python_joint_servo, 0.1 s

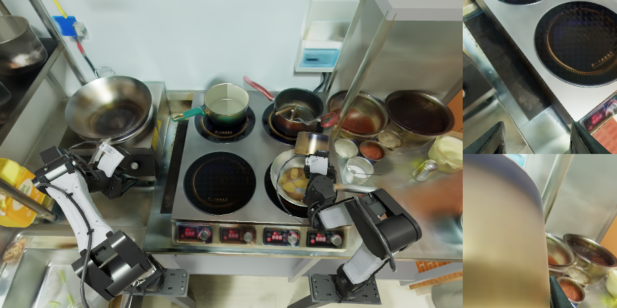R joints 24 98 24 78 46 -24, 390 -260 338, 92 -38 6, -38 -86 35, 10. L joints 43 75 76 -81 44 74, 247 370 407, 57 -42 -71, -58 -81 1, 47. Camera -131 45 1083, 57 3 -82, 4 -100 -1
right.servo_j([0.418, 1.710, 0.423, 1.366, 0.809, -0.418])
right.gripper.move(0.010)
left.servo_j([0.756, 1.305, 1.322, -1.407, 0.767, 1.298])
left.gripper.move(0.047)

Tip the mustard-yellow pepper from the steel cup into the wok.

right.servo_j([0.371, 1.594, 0.431, 1.173, 0.740, -0.381])
right.gripper.move(0.000)
